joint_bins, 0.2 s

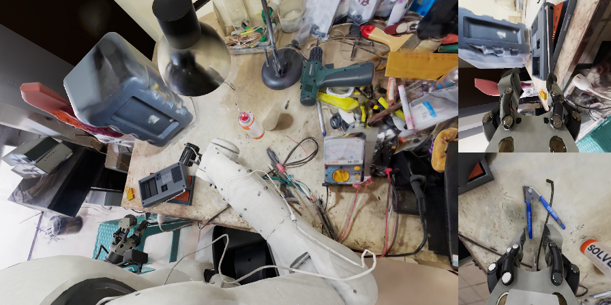R joints -91 -56 70 -113 -64 -19 66, 323 -171 45, 29 32 -90, 75 -66 1, 35. L joints 76 -25 1 -111 146 41 -34, 220 166 104, 78 -54 -30, -36 -1 -93, 49. Camera 92 -425 723, 34 29 -90, -26 -89 -38

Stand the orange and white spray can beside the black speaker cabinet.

101 143 153 118 136 125 100 109 128 128 128 128 128 128 128 105
